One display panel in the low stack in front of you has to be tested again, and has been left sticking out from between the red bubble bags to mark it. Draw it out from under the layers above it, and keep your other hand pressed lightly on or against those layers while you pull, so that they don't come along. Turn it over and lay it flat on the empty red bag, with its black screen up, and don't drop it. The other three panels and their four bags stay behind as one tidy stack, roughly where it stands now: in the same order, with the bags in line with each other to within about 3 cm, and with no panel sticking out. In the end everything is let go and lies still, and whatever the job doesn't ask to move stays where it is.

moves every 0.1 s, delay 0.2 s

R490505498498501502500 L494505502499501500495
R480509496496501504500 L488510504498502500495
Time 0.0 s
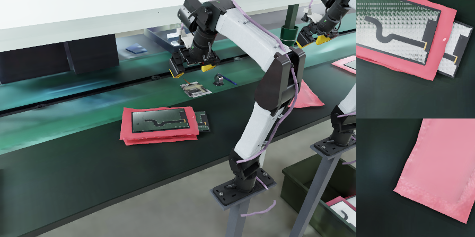C536 R629601515478589539589502545094 L507601453478588542589500545094

R468515493494502507489 L481516507496503500487
R461517492493503509489 L477521509495503499490
R458518493493505510494 L476522510495504499494
R470510497495505508500 L484514507497504500500
R469510498495505509492 L484513507497504500489
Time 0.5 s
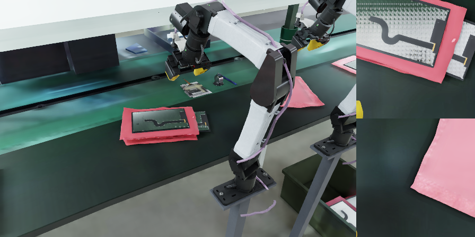C536 R618607510474591532589510545084 L500607455479590537590502544080

R465512496495505510492 L483514507497505500489
R457516491493504511500 L477518509496505499494
R453517490492504511493 L474519510496505500489
R454516491493505512493 L475517511497505500489
R454516491493506512500 L475513511498505501494
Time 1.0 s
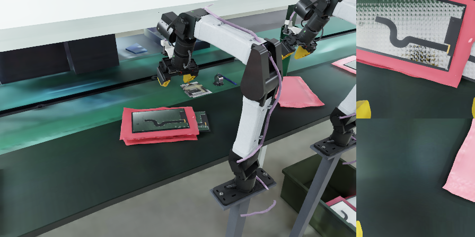C536 R605613507468591525589520541074 L492615457482593532591504540065

R454516490493506512492 L474511511498505502488
R453514490493506512492 L473512511497505501488
R453515490493505512500 L473514511496505501494
R466509495495504510500 L481509507497504501500
R466509494495504510492 L482510506497504501487
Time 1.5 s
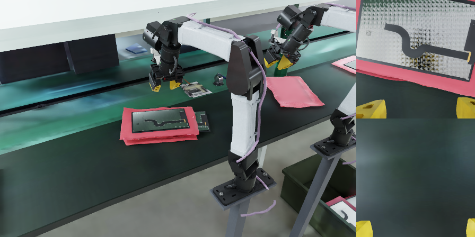C536 R589621501460590518588532535063 L482622461484595528593505536048

R463510492495504510492 L480510505497504501487
R456515487493503510500 L474514507496503501493
R454518486492503510492 L472518507495503501487
R454518488492504511492 L474520506494504501487
R454516487493505512500 L474518506494504501493
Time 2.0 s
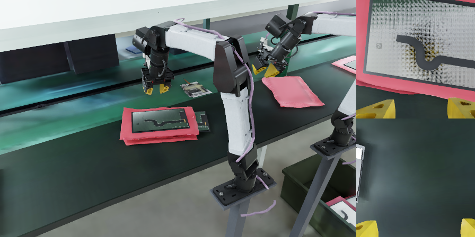C536 R577627496454588512586541530052 L474628464486596525595506532030

R453515487493505512492 L474518506494504501486
R453516487493504513492 L475519505494504501486
R453516487493504513500 L477521503494504500493
R466510492495503510500 L485515500495503500500
R465509492495503510493 L485516501495502500492
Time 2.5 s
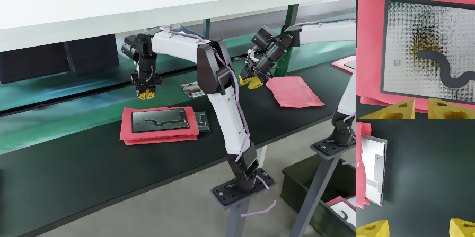C536 R562637490446584506583552521040 L464637468486597519596508527009

R463511491494503511493 L484518501495503500492
R458518486493503511500 L480522503495503500500
R457524484492502511500 L481529502494503499500
R457523485492503512500 L484531501494503499500
R459519488493503513500 L486528501494503500500
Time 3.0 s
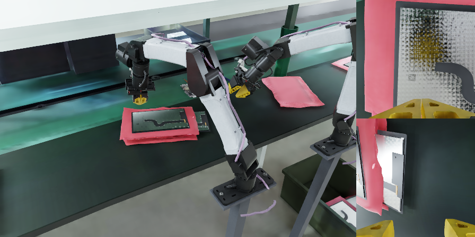C536 R550645485440580502579559514034 L458645470487598515597509523000

R467510492495503512500 L489519500496502500500
R472508494496502511500 L492513499497501501500
R476507495496502510500 L495508499
R478510495496501509500 L496508498
R482512494497500507500 L498510497
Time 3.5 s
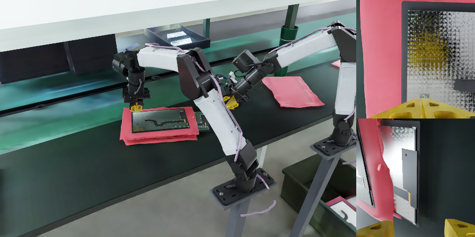C536 R540652482433574499574567507034 L454652471487598512597510521000

R484509494497500506500 L500512496497501498500
R485506495498499506500 L501513495497501497500
R486504495498499506500 L502514494497500497500
R488505495498499505500 L502514494497500497500
R489507494498499504500 L502514494496500497500
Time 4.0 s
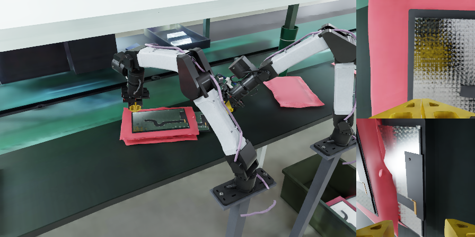C536 R536657481430571497571570504034 L453653472485598513597512520000

R490507494498499504500 L501512495497500498500
R492505495499499504500 L501511495497500498500
R494503496499499503500 L502510495497500498500
R495501496 L502509494497500498500
R495500496 L503509494497500497500
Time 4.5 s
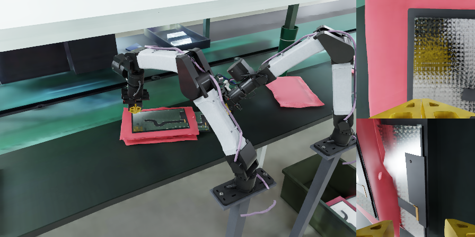C536 R534659480428570497570572502034 L453654472486598513597512520000

R495501496 L503509494497500497500
R495501496 L502507495497500498500
R496501496 L503506495497500498500
R498501498 L503504496498500498500
L502502498
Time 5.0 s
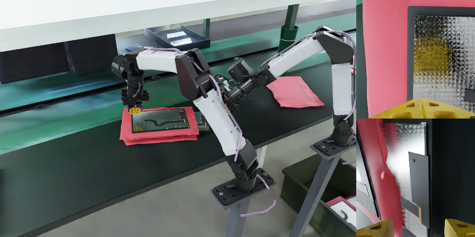C536 R533659480427569496569573502034 L453656471486598512597511520000

L502501499
hold
hold
hold
hold
